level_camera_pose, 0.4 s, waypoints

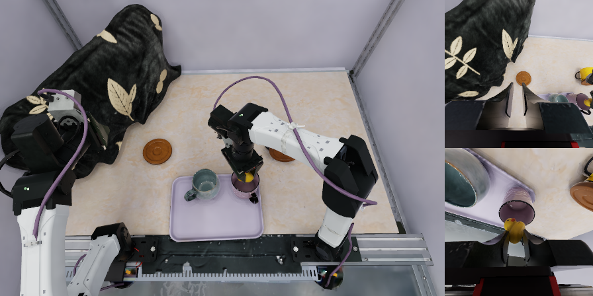R 56 724 309, -1 100 0, 85 1 52, 31. L -334 556 375, 5 37 93, 100 -9 -2, 20. Camera 855, -2 87 49, 100 2 0
R514681327499600500585501552031 L416639344505537593600491498020

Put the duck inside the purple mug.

R512690329495600504585502552000
